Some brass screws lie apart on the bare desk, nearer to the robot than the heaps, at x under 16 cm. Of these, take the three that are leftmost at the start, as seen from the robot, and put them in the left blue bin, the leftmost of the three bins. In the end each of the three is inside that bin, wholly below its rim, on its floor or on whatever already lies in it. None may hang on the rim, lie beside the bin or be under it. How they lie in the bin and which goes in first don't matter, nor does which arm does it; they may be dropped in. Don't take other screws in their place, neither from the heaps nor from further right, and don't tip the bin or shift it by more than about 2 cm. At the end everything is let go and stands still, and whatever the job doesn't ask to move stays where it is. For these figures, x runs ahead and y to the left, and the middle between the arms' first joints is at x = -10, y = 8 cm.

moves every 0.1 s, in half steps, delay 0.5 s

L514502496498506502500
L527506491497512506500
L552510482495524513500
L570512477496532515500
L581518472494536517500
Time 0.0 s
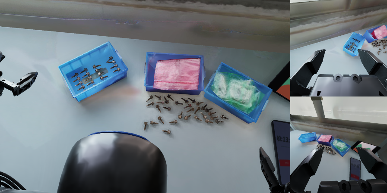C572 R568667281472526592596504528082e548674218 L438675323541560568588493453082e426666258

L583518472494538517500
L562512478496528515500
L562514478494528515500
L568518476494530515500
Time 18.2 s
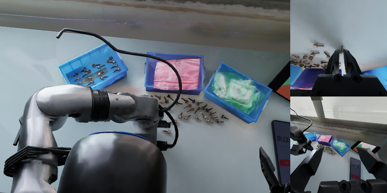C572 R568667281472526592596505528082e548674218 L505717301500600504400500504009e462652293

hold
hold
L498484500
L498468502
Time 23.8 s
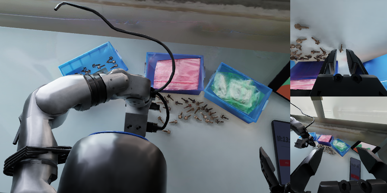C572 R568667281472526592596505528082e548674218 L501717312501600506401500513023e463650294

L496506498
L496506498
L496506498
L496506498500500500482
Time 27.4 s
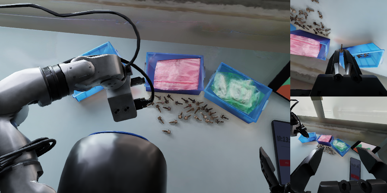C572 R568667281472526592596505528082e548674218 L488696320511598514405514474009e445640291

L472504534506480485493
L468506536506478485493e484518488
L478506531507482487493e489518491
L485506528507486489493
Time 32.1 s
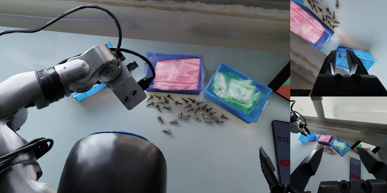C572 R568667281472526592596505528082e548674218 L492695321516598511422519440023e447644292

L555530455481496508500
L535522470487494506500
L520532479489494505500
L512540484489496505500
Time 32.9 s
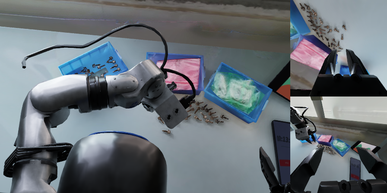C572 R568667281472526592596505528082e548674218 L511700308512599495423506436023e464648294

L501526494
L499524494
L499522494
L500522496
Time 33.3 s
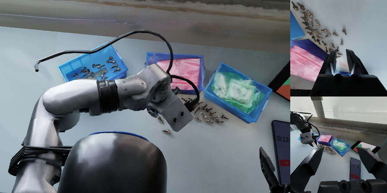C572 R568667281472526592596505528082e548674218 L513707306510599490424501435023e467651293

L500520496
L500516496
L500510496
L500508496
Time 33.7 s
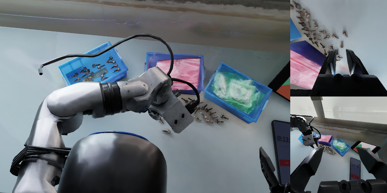C572 R568667281472526592596505528082e548674218 L514710305510599489424500435023e468653293

L500508496
L500508496
L500506496
L498504496
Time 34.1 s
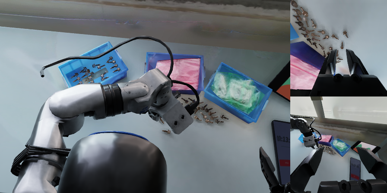C572 R568667281472526592596505528082e548674218 L514711305510599489424500435023e469654292

hold
hold
hold
hold
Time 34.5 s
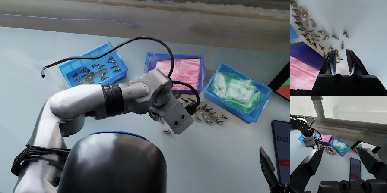C572 R568667281472526592596505528082e548674218 L514712305509599489424500435023e469654292

L500508498
L500516496
L498518496
L500512500
L500510502
L498514502
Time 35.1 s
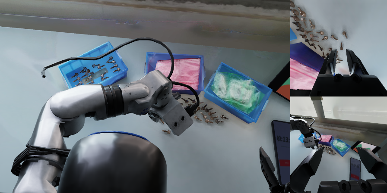C572 R568667281472526592596505528082e548674218 L514713305509599489424500435023e469655292

L500514500
L500512502
L500508502
L500506500500500502495
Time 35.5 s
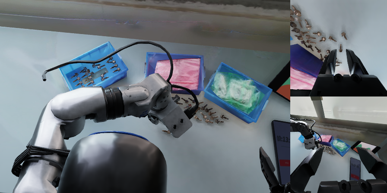C572 R568667281472526592596505528082e548674218 L513715304509599489424500435023e469656291

L500504500500500502495
L498504500
L498504500
L498504500
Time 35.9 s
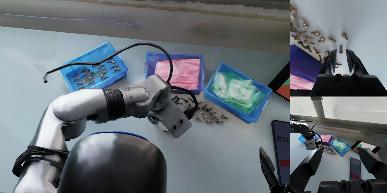C572 R568667281472526592596505528082e548674218 L514717304509599489424500435023e470657291

L498504500
L496504498498500500482
L496504498498500500482
L498504498498500500492
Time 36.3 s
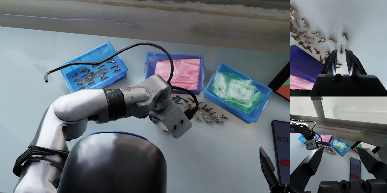C572 R568667281472526592596505528082e548674218 L514717304509599489424500435019e470657291

L498504498498498502492
L498504498500498502492
L496504498
L498504498
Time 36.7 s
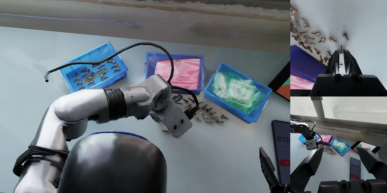C572 R568667281472526592596505528082e548674218 L514717304509599489423500436009e470657291

L498504498
L498504498
L498504498
L498504498
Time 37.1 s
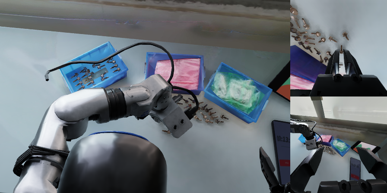C572 R568667281472526592596505528082e548674218 L514717304509599489424500436009e470657291

L498504498
L498504498
L498504498
L498504498
L498504498
L498504498
L498504498
L496486498
L496470498
L487440506504500498492
L486418514511502493492
L463408529517500490492
L450408536519502490492
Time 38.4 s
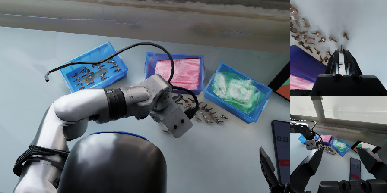C572 R568667281472526592596505528082e548674218 L514717304509599489424500435009e469656292

L441426543519502492492
L446444541517504490492
L452456538515506490492
L471466530511504493492
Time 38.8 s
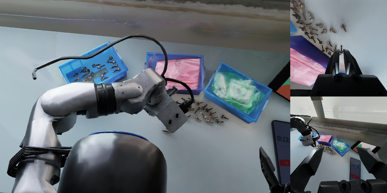C572 R568667281472526592596505528082e548674218 L509706308510599496425505434009e462651293

L470472534513504492492
L461476541517504492492
L442474553521500491492
L464482537513502494492
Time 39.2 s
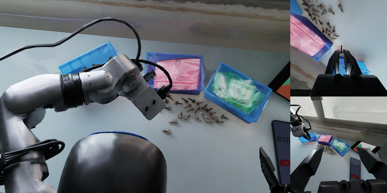C572 R568667281472526592596505528082e548674218 L496697316513599505426513434009e450645293

L464490539513502494492
L459498543515502492492
L445500549517498492492
L464496537513500494492
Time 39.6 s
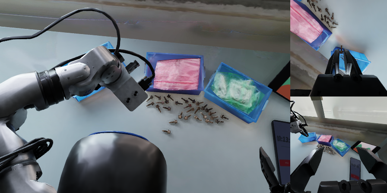C572 R568667281472526592596505528082e548674218 L488695321516598512426520436009e443643290

L475502529511500495492
L481510524509500495492
L479514523507500495492
L482512520508500497492
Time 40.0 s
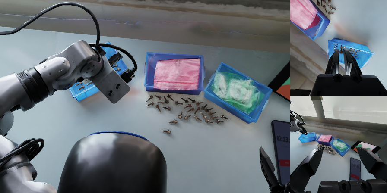C572 R568667281472526592596505528082e548674218 L479696327518597519426526437009e439643288

L484508518506500497492
L490502513
L493500511
L497504508
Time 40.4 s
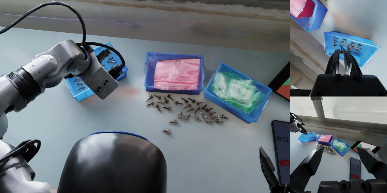C572 R568667281472526592596505528082e548674218 L476699331521595523427530439009e437644286

L495508509
L495508509
L495504509
L499500508
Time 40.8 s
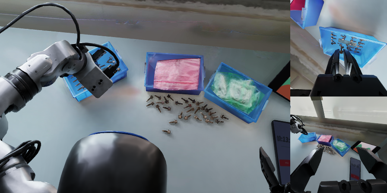C572 R568667281472526592596505528082e548674218 L473701333521595524427532440009e437645286

L499496506
L501494506
L501492506
L499492506
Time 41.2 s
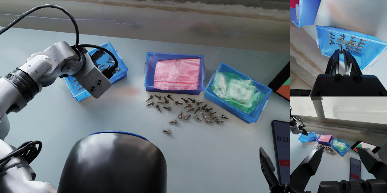C572 R568667281472526592596505528082e548674218 L473703333521595524427532440009e437646286

L501492506
L500492504
L500492504
L500494504
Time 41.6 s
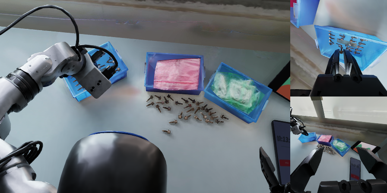C572 R568667281472526592596505528082e548674218 L472704333521595524427532440009e437646286

L502496504
hold
hold
hold
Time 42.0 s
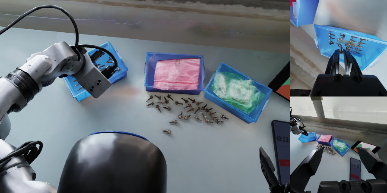C572 R568667281472526592596505528082e548674218 L472704334521595525427532440009e437646286

hold
L500500500500500500516
L500500500500500500516
L500500500500500500513
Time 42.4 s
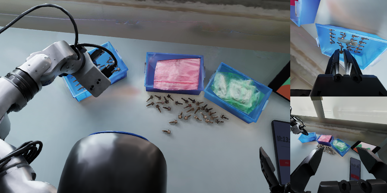C572 R568667281472526592596505528082e548674218 L473703334522594525427533440009e437646286

hold
hold
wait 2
L498486496
L497474492
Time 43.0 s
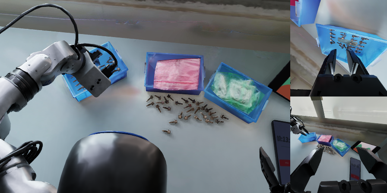C572 R568667281472526592596505528082e548674218 L473703334522594525427533440024e437646286

L494454481500500500540
L495440472498500500540
L494432464498500500540
L499432460498502498525
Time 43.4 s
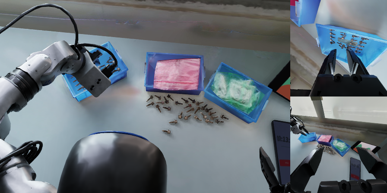C572 R568667281472526592596505528082e548674218 L472702334521594526427533440024e436645285

L496446464496502498513
L500460470
L502480482
L501492488
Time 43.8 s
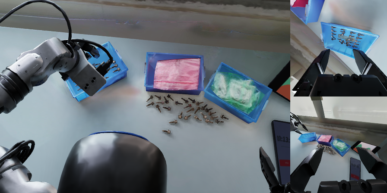C572 R568667281472526592596505528082e548674218 L470692332520594527427533440070e433641283

L501500494
L502502496
L502502496
L500502496
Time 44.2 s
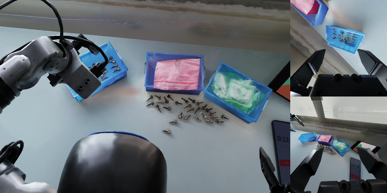C572 R568667281472526592596505528082e548674218 L469684327521594526427533440081e430637280

L502502496
hold
hold
hold
hold
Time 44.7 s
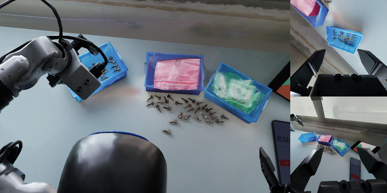C572 R568667281472526592596505528082e548674218 L469684327521594526427533440081e429636280

hold
hold
hold
hold
